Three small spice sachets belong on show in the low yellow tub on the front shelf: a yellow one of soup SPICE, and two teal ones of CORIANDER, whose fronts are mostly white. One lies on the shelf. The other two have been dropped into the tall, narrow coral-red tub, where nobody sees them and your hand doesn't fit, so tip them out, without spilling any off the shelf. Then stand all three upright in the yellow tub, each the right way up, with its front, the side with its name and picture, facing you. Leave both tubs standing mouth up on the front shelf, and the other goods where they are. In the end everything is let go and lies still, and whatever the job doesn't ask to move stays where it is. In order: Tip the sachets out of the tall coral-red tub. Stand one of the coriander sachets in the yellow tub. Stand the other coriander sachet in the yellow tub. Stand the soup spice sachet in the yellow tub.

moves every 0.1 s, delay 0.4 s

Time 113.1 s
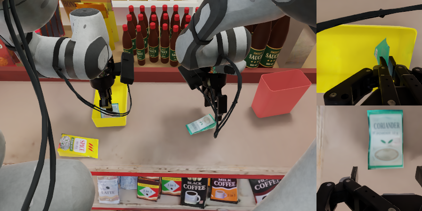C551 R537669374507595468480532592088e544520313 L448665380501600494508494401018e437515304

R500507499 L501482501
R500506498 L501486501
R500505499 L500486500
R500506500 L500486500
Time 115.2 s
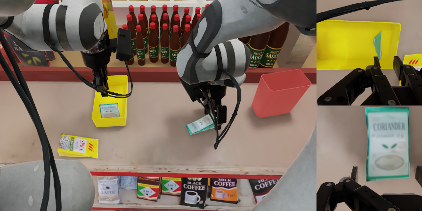C551 R537677372506595471479530593088e543523316 L448645382501600494508494401027e439512289

R500500500500500500460 L521487505499486491520
R500500499500500500460 L520487504499485492511
R500500499500500499460 L520487503498485492500
R500500499500500499460 L520487503497486491500
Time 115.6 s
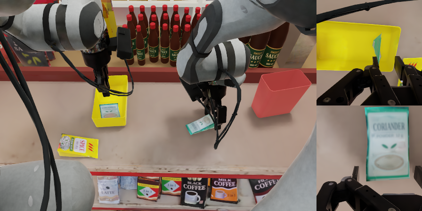C551 R537677372506595471479530593075e543523316 L451644382507600493516492402039e439512288

R500487500501501501460 L519487504496486491500
R500475500503502504460 L519487504496486492500
R496469503507505509490 L520488505496486492500
R492474504509508512490 L520488504496486491500
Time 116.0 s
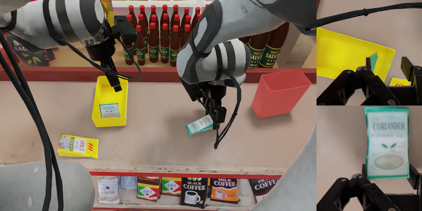C551 R537677372506595471479530593062e544521314 L460639384521598494536486408050e439512287

R486483509510508513490 L520488504495486491500
R483485511510508513490 L520488504494486492500
R480485513510508513490 L521489505494487492500
R481486513510508514490 L521491505494487491500
